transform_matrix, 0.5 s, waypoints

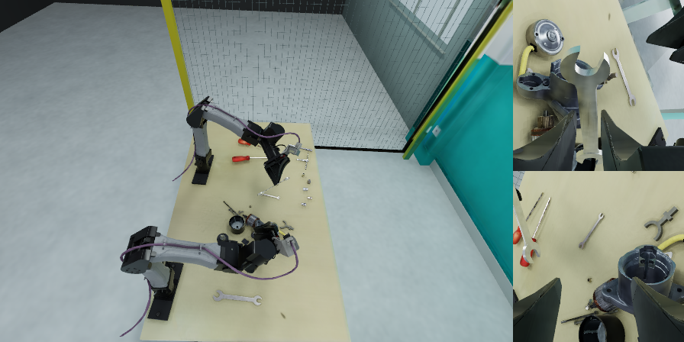R 393 -123 222, 50 81 -31, 46 -55 -69, 52. L 400 90 233, 48 -81 -34, -37 -54 76, 18. Camera 371 -534 1057, -6 63 -77, 100 10 1
right matrix: 0.728 0.463 0.505 0.393 -0.208 -0.552 0.807 -0.123 0.653 -0.693 -0.306 0.222; gripper: 0.052
left matrix: 0.795 -0.365 0.485 0.400 0.245 -0.538 -0.806 0.090 0.556 0.759 -0.338 0.233; gripper: 0.018

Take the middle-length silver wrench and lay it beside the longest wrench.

right matrix: 0.728 0.685 0.011 0.314 0.009 -0.025 1.000 -0.038 0.685 -0.728 -0.025 0.261
left matrix: 0.729 -0.683 0.032 0.338 0.009 -0.037 -0.999 0.030 0.684 0.729 -0.021 0.289; gripper: 0.000
